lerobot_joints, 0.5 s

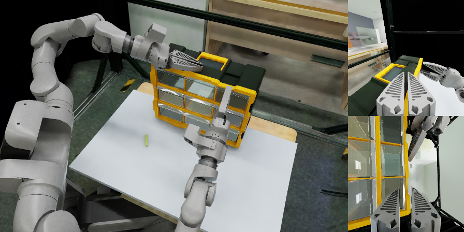R joints -28 -45 -52 -119 -28 3 -2, 554 154 293, 45 84 29, -14 -26 96, 41. L joints 156 71 -125 -142 -134 40 35, 473 270 329, 93 -19 -33, -20 -98 1, 9. Camera 283 -462 897, 9 66 -74, 99 -14 0
{"right_j1.pos": -27.9, "right_j2.pos": -45.3, "right_j3.pos": -52.0, "right_j4.pos": -119.4, "right_j5.pos": -27.7, "right_j6.pos": 2.9, "right_j7.pos": -2.4, "right_grip.pos": 34, "left_j1.pos": 156.3, "left_j2.pos": 71.4, "left_j3.pos": -125.3, "left_j4.pos": -142.3, "left_j5.pos": -134.2, "left_j6.pos": 39.7, "left_j7.pos": 35.4, "left_grip.pos": 7}

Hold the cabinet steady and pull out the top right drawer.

{"right_j1.pos": -27.1, "right_j2.pos": -44.8, "right_j3.pos": -51.8, "right_j4.pos": -119.5, "right_j5.pos": -27.3, "right_j6.pos": 2.6, "right_j7.pos": -1.5, "right_grip.pos": 34, "left_j1.pos": 156.1, "left_j2.pos": 70.7, "left_j3.pos": -124.5, "left_j4.pos": -143.1, "left_j5.pos": -133.5, "left_j6.pos": 39.1, "left_j7.pos": 34.9, "left_grip.pos": 8}
